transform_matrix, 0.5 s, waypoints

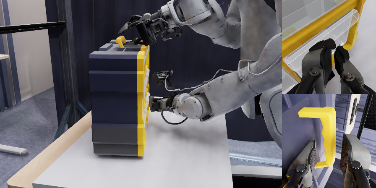R 441 141 337, 90 11 -42, 42 5 91, 33. L 370 10 76, 78 -59 -20, -61 -80 0, 0. Camera 162 1036 429, 23 -93 -29, -97 -24 0
right matrix: -0.121 0.416 0.901 0.441 0.993 0.052 0.110 0.141 -0.001 0.908 -0.419 0.337; gripper: 0.033
left matrix: 0.161 -0.606 0.779 0.370 -0.127 -0.796 -0.592 0.010 0.979 -0.003 -0.205 0.076; gripper: 0.000

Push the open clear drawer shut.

right matrix: -0.165 0.409 0.898 0.428 0.986 0.055 0.156 0.138 0.015 0.911 -0.412 0.340; gripper: 0.032
left matrix: 0.160 -0.603 0.782 0.358 -0.128 -0.798 -0.589 0.010 0.979 -0.005 -0.205 0.076
